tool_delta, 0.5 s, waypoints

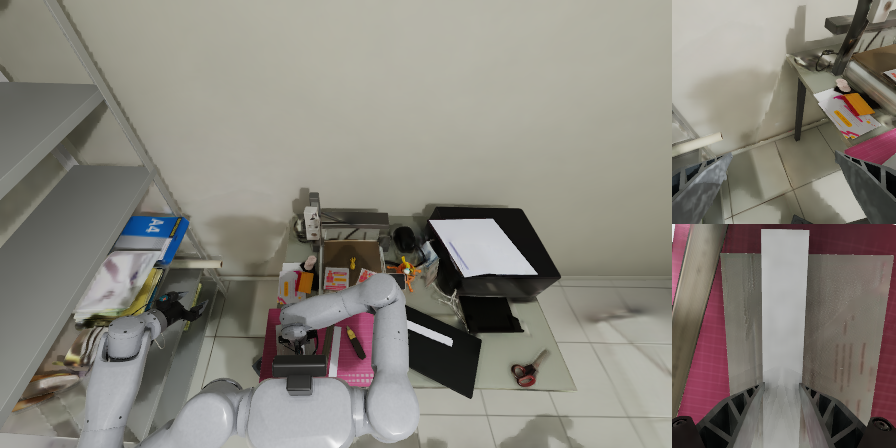R -110 1169 336, 0 100 0, -99 0 -17, 26. L -461 951 420, 28 61 74, 93 0 -36, 83. Camera 1219, 2 78 63, 100 -2 0

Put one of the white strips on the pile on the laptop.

R509335478500500568497
